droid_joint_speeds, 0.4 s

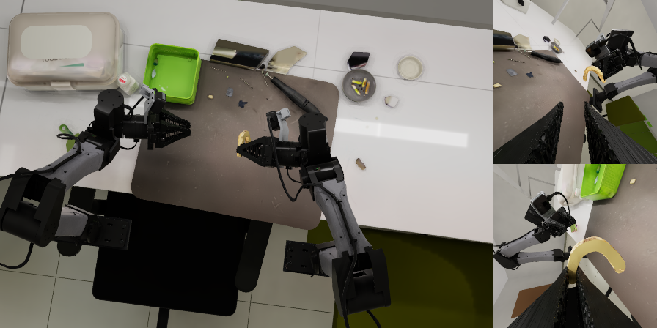R joints 19 77 41 -8 -63 42, 234 -67 184, 2 94 -33, 11 -33 -94, 11. L joints -15 88 31 29 64 -20, 274 79 151, 13 -97 -20, -67 -24 70, 32. Camera 49 -103 1337, 13 2 -99, 13 -99 0

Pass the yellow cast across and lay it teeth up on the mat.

[0.17, 0.26, -0.21, 1.53, 0.08, 0.83, 1.00, -0.11, 0.38, 0.02, 0.76, 0.05, -0.34, 0.66]
